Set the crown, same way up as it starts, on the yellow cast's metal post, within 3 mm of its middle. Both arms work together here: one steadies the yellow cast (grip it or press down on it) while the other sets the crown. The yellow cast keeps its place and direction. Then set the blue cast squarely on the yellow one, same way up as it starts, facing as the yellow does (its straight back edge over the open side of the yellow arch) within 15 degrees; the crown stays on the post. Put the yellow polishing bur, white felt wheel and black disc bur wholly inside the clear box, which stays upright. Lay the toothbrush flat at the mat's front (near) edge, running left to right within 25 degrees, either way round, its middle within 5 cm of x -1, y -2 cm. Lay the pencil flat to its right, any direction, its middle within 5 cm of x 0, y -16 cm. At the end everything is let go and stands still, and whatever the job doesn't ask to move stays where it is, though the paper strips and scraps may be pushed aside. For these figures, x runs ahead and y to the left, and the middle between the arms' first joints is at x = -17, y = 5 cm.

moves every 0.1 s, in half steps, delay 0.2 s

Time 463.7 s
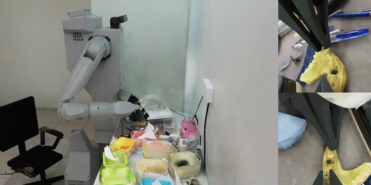C520 R496709679504571571600500494007e394657598 L499713686518531407421561505000e393673782

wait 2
L498504500e498500500
L496508500504500502500e498500500
L496510500e498500500
L498508502e498500500
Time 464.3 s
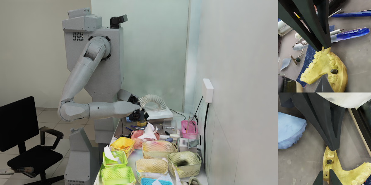C520 R496709679504571571600500494007e394657598 L499713686518530406421561505000e393673782

L498506502
L498508502
L498506500
L496506500
L498508502
L498506502
L498506500
L498506500
L498504500e501500506
L498504500504498500500e509500525
L498502498502496500500e516498545
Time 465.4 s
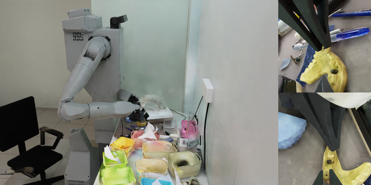C520 R496709679504571571600500494007e394657598 L499713686518531407421561505000e394673783

L496502502502496500500e522498558
L497502506e522496558
L496500504e516496543
L500500500
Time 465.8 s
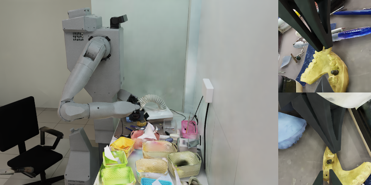C520 R496709679504571571600500494007e394657598 L500713685521532408421561503000e396673788

L500500500500500500500
L512500499
L509492493
L508490495e506502499
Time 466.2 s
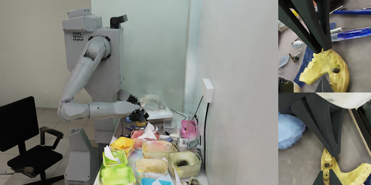C520 R496709679504571571600500494007e394657598 L499714684522533408420560503000e396673788

L506492497
L504492496
L506492497
L502486500496502500500e497500490
L495478509494512499500e487500471
L491476513494514497500e482498464
